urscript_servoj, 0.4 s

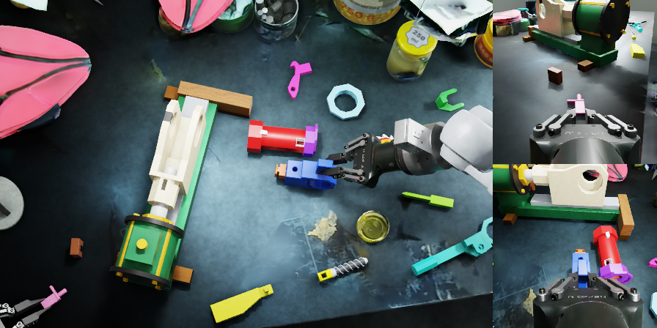R joints -42 26 -21 96 32 -15 -42, 429 -186 77, 25 67 -70, 93 -36 -1, 14. L joints 67 -16 24 -68 -53 -42 51, 317 348 9, 32 -83 -46, -93 -36 0, 16. Camera 91 33 1278, 30 -7 -95, -23 -97 0
servoj([-0.7415, 0.4603, -0.3585, 1.6751, 0.5522, -0.2570, -0.7388]) # right
rq_move(220) # right
servoj([1.1711, -0.2817, 0.4120, -1.1873, -0.9241, -0.7245, 0.8903]) # left
rq_move(216) # left

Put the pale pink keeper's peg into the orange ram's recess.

rq_move(255) # right
servoj([1.1812, -0.2452, 0.4109, -1.2305, -0.9388, -0.7177, 0.8764]) # left
rq_move(255) # left
